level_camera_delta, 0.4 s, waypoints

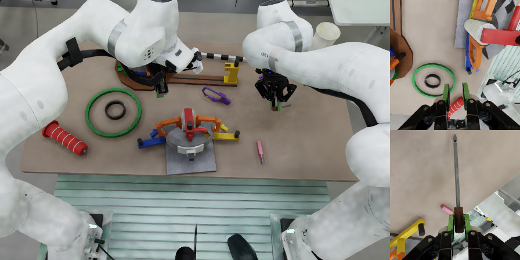R 284 897 525, 21 88 -42, 81 -40 -42, 15. L -99 789 513, -9 100 -4, 25 -2 -97, 26. Camera 1036, 1 90 44, 100 -1 0

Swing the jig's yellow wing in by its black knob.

R543478479483448550485 L601527492492571512480
